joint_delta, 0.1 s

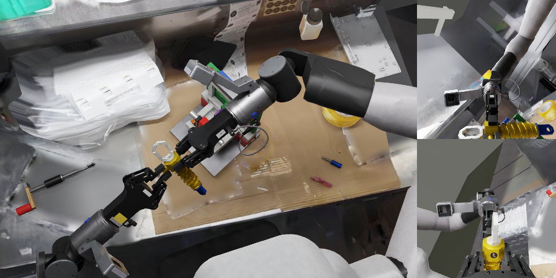R joints 74 49 -86 -97 96 36 48, 327 47 300, -31 93 -21, 72 8 -69, 32. L joints 22 34 -3 -117 -13 -41 -46, 314 82 298, 34 -92 22, -61 -39 -69, 11. Camera 108 61 1099, 29 -10 -95, -34 -94 0

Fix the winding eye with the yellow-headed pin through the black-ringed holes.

R500498499498499501501468 L501501501499496496499489
